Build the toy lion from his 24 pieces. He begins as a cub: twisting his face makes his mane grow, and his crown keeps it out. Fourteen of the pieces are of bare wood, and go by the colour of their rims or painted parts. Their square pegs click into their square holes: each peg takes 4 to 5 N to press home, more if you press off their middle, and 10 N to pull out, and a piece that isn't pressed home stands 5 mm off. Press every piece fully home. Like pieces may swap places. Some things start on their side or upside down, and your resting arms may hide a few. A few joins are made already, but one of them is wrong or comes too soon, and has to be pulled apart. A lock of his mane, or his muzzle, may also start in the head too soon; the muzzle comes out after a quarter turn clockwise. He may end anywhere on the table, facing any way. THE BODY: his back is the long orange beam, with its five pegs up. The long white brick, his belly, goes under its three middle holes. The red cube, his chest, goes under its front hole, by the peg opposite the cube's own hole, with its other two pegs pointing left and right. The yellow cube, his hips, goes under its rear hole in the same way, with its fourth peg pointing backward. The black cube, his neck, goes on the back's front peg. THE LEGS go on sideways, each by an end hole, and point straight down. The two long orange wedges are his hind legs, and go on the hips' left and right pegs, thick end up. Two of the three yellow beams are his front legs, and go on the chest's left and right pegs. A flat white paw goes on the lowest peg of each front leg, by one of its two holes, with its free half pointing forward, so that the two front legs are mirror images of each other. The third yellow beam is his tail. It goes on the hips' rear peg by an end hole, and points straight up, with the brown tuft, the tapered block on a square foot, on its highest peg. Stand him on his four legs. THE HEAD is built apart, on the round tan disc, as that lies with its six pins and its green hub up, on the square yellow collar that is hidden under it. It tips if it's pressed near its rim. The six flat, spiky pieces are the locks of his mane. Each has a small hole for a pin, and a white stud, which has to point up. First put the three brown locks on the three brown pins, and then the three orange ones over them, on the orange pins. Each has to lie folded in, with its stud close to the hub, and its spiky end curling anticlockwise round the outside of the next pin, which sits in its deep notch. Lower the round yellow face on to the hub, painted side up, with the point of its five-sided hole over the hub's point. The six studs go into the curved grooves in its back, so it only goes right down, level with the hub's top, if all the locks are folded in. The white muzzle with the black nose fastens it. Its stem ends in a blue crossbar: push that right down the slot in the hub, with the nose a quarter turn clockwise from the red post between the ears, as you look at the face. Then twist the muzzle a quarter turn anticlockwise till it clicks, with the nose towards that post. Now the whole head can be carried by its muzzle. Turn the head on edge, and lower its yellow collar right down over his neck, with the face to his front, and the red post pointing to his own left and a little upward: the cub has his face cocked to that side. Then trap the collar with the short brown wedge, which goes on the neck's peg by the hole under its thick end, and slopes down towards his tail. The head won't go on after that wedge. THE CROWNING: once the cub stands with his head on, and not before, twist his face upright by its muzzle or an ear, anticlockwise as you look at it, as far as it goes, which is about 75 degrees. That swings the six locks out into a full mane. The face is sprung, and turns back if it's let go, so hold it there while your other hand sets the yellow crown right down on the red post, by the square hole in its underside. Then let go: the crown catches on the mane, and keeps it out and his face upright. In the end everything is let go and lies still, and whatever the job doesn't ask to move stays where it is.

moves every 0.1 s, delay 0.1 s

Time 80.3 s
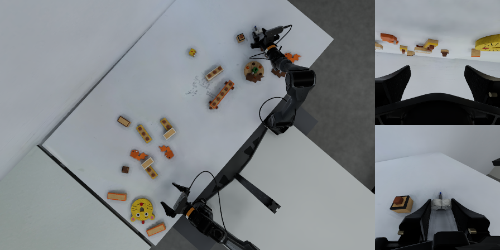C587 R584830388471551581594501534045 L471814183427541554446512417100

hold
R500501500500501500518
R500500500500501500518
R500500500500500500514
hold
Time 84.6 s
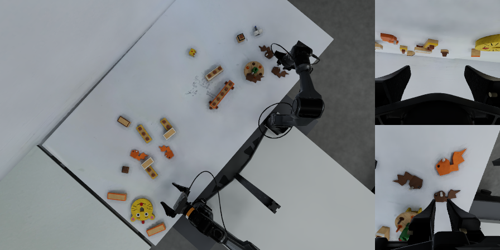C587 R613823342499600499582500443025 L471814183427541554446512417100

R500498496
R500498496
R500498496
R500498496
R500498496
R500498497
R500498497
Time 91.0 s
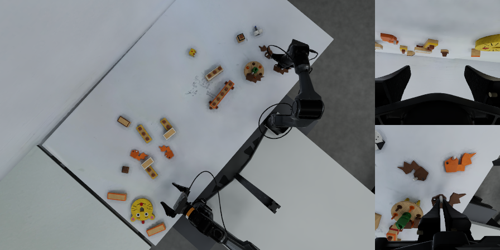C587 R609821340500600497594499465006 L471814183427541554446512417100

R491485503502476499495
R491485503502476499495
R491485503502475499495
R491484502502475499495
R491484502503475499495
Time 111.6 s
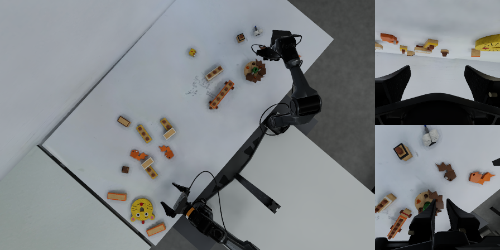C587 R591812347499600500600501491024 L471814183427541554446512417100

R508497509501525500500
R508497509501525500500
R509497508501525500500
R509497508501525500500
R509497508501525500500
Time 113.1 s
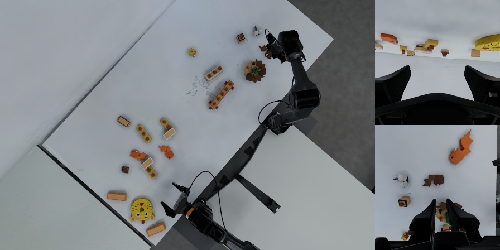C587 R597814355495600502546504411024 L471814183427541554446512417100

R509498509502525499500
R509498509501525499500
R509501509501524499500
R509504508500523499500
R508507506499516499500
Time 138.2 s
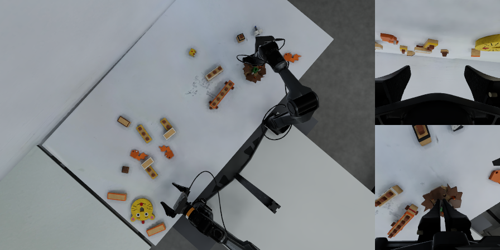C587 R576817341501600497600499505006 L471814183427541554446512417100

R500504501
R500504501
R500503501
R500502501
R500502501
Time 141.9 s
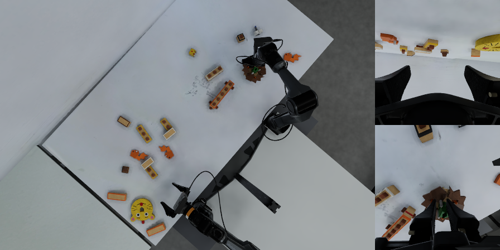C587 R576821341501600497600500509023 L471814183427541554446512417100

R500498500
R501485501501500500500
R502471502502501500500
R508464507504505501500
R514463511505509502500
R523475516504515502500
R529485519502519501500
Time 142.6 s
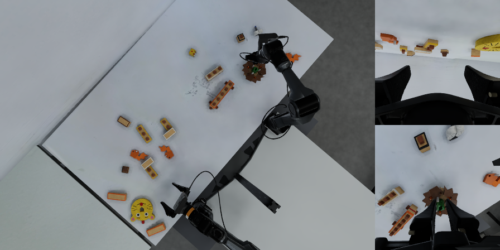C587 R579812344499600501600501504023 L471814183427541554446512417100

R534494520500521501500
R536499520499522500500
R538504518498522500500
R538506517498523500500
R525503511499516500500
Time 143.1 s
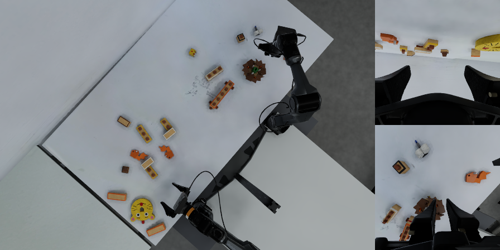C587 R594811353499600502597501475023 L471814183427541554446512417100

R526504510499515500500
R530506511498517501500
R525505510499514501500
R528507509499515500500
R532508509499517500500
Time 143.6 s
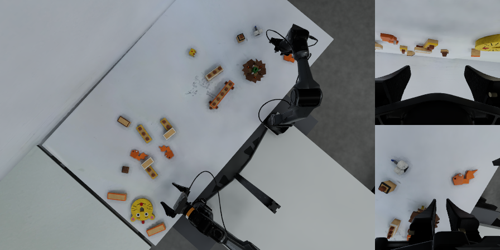C587 R607814356499600499589500455023 L471814183427541554446512417100

R527506509500515500500
R526506508500514500500
R524506507500512500500
R524506507500512500500
R519505507501510500500
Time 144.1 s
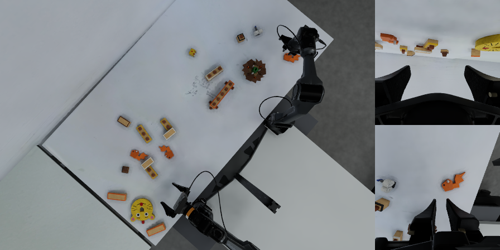C587 R618818358499600497579499439023 L471814183427541554446512417100

R514505506501508500500
R511505505501507500500
R509506504501506500500
R508506504501505500500
R507506503500505501500
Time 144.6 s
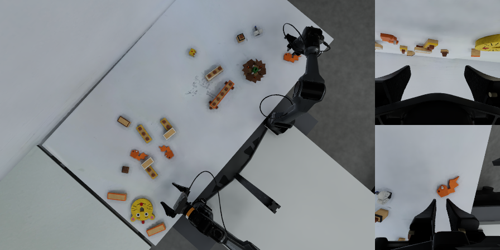C587 R624820359499600498573499432023 L471814183427541554446512417100

R507507501499505501500
R507507501499505501500
R505506501500504500500
R503504501
R501502501
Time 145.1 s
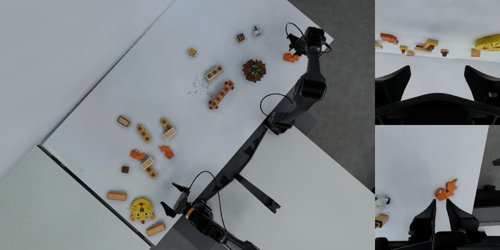C587 R627822360498600498570500429023 L471814183427541554446512417100

hold
hold
hold
hold
R500509500499502500500
R501515501499503501500
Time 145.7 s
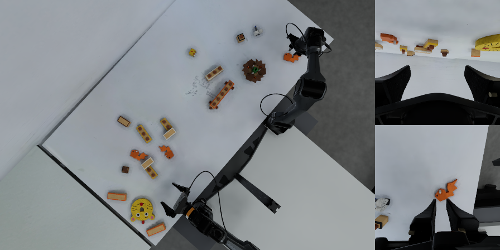C587 R627823360498600498569500428023 L471814183427541554446512417100

R501518501499503501500
R500515500
R500512500
R499510500
R499507500
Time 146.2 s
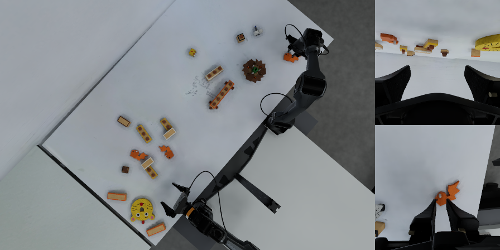C587 R627829360498600497567499426023 L471814183427541554446512417100

R499507500
R499508500
R499508500
R499508500
R499507500
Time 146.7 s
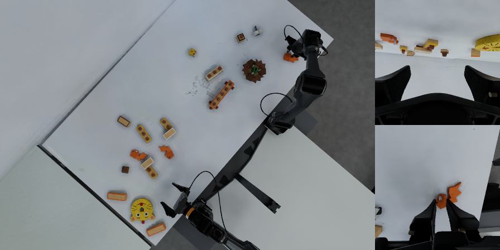C587 R628831360498600497567499426023 L471814183427541554446512417100

R499505500
R498503499
R498502499
R498501499
R498501500
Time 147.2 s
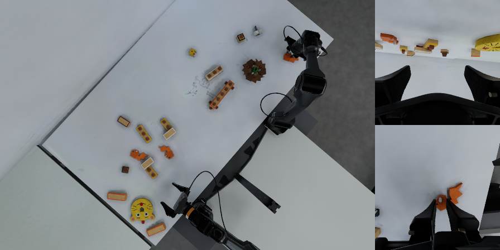C587 R628833360498600497567499426023 L471814183427541554446512417100

hold
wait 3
R499501500500500500476
R499501500500500500476
R499500500500500500491
R499501500500500500495
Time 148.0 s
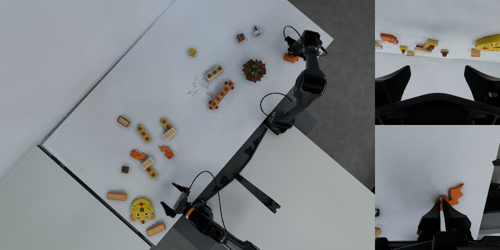C587 R628833360498600497567499426006 L471814183427541554446512417100

R499500500500500500495
R499500500500500500495
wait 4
R498487500500498500495
R497474499500496500495
R495465500500490500495
R493460500501485500495
R491466500501480499495
R490473499501477499495
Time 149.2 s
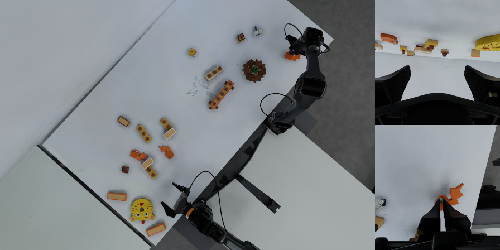C587 R626825360498600497573499432006 L471814183427541554446512417100

R489480499502476499495
R489483499502476499495
R489485499502476499495
R489486498502475499495
R489487498502475499495
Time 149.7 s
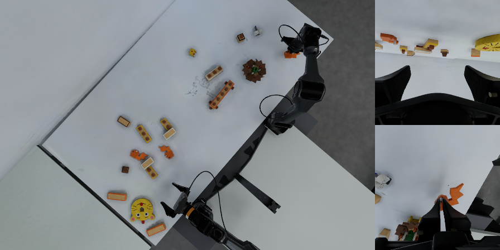C587 R621819359499600497591499458006 L471814183427541554446512417100

R489488497502475499495
R488489496501476499495
R488489495501476498495
R489489495501475498495
R489490495501475498495
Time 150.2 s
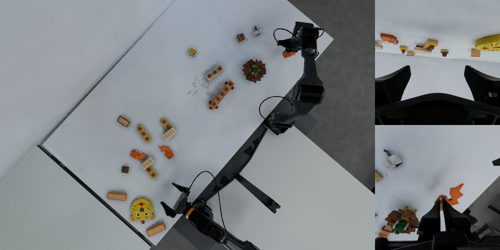C587 R616816358501600500599499489006 L471814183427541554446512417100

R489490494501475498495
R489490494501475498495
R490490494501476498495
R490489494501476498495
R490489494501476498495
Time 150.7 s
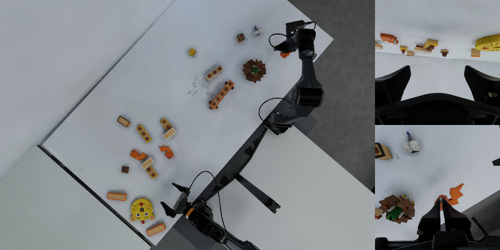C587 R611814356502600502598497522006 L471814183427541554446512417100

R490490494501475498495
R490490493501475498495
R490490493501475498495
R489491493502475498495
R489492493501475499495
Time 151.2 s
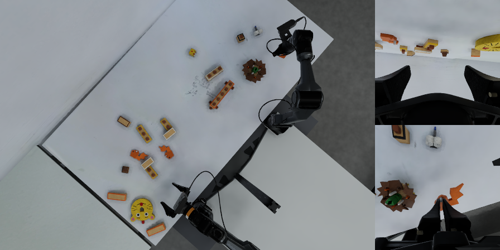C587 R607811353503600504585495552006 L471814183427541554446512417100

R489492493501476499495
R490492493501476498495
R490493492501476498495
R490493492501475498495
R490493492501475498495
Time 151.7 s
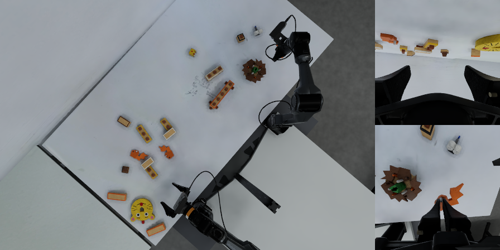C587 R603810351503600507561493579006 L471814183427541554446512417100

R490493492501475498495
R490493492501476498495
R490494492501476498495
R490494491501476498495
R490494491501475498495
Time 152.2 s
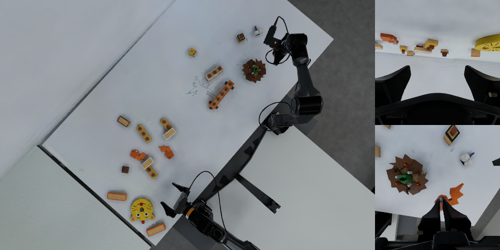C587 R600809349503600509536490593006 L471814183427541554446512417100

R490493491501475498495
R490493491501475499495
R491494490501476499495
R491494490501476498495
R491494490501476498495
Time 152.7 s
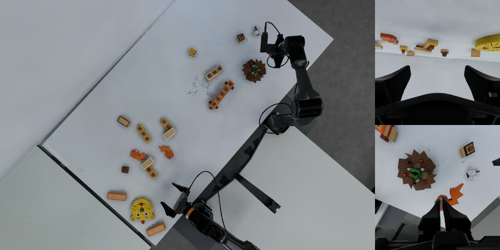C587 R597808346501599512504488599006 L471814183427541554446512417100

R491494490501475498495
R492494490501475498495
R491494490501475498495
R491495490501476498495
R491495489501476498495
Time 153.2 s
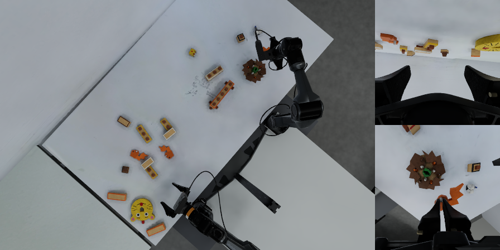C587 R593807343499599514468487594006 L471814183427541554446512417100

R490501489499480498495
R490505490497483498495
R493505492497489499495
R495506494497493499495
R496508495496496498495
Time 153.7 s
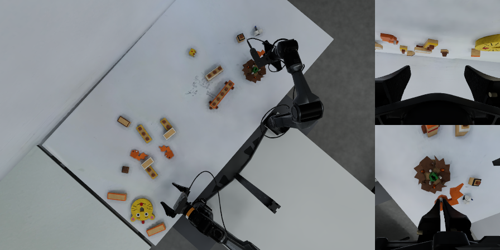C587 R590808340498599513450488586006 L471814183427541554446512417100

R496509495496497498495
R497509496496498498495
R498509496496498498495
R498509497496499498495
R499506498497499498495
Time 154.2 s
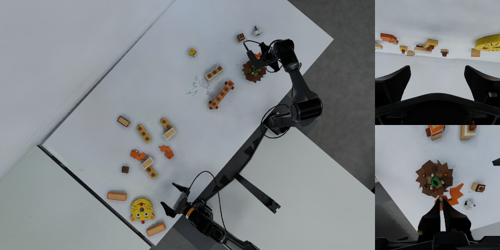C587 R588811339499600508447492585006 L471814183427541554446512417100

R501503499
R502501499
R502500499
R502500499
R502500499
R502500499
R502500499
R502500499
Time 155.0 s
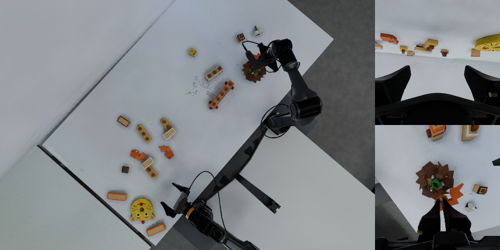C587 R588812339499600507447494584006 L471814183427541554446512417100

R502500499
hold
hold
hold
hold
